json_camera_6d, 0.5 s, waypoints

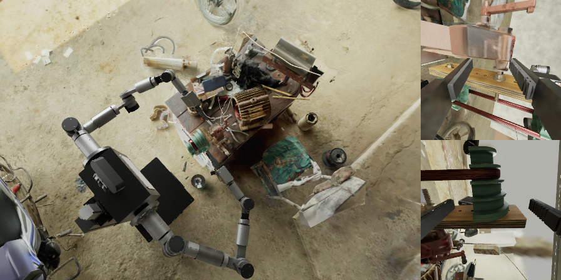R -12 71 1292, -60 -80 10, 4 -15 -99, 92. L -31 -124 1446, 60 75 27, 31 9 -95, 45. Camera 1746, 0 -23 -97
{"right": {"position": [-0.012, 0.071, 1.292], "rotation": [-0.801, 0.585, -0.127, 0.044, -0.155, -0.987], "gripper": 0.092}, "left": {"position": [-0.031, -0.124, 1.446], "rotation": [0.735, -0.656, 0.175, 0.307, 0.091, -0.947], "gripper": 0.045}}

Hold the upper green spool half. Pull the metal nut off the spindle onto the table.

{"right": {"position": [-0.012, 0.071, 1.292], "rotation": [-0.801, 0.585, -0.127, 0.044, -0.154, -0.987], "gripper": 0.092}, "left": {"position": [-0.068, -0.129, 1.307], "rotation": [0.844, -0.523, 0.118, 0.043, -0.154, -0.987], "gripper": 0.045}}
